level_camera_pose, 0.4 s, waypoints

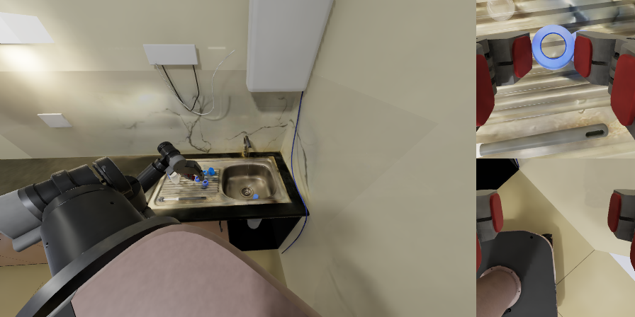R 341 910 -45, 27 91 32, 76 0 -65, 106. L -280 727 597, 5 93 37, 99 -1 -12, 40. Base. Head 35 42. Camera 802, 0 67 74, 100 0 0
R585728239527591532576500435106 L430682399505593537599499488040 B500500500 E500500

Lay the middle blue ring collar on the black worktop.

L430682396522593530582499443040
